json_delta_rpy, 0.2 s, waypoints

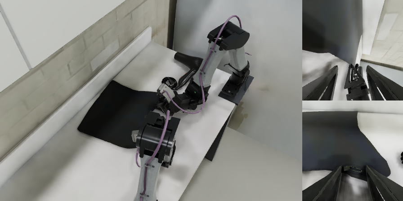R 245 -87 15, 84 5 -54, 8 -100 3, 47. L 212 47 47, 80 -49 -33, 29 -16 94, 56. Camera -146 564 974, 35 -52 -78, -83 -56 0

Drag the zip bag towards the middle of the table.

{"right": {"position": {"x": -0.8, "y": 6.7, "z": 0.2}, "rotation": {"roll": 0.8, "pitch": 0.3, "yaw": 1.4}, "grip": 0.47}, "left": {"position": {"x": 2.6, "y": 4.2, "z": -11.3}, "rotation": {"roll": 1.9, "pitch": 0.2, "yaw": 0.0}, "grip": 0.63}}
